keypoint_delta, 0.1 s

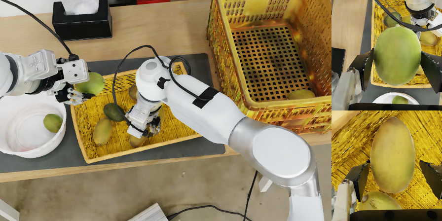R -82 969 441, -20 98 -2, -89 -18 41, 68. L -181 679 434, 40 81 43, 21 38 -90, 57. Camera 1003, 0 88 47, 100 0 0

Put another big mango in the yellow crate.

R500502500490498504514505492 L500502500499497506502503493
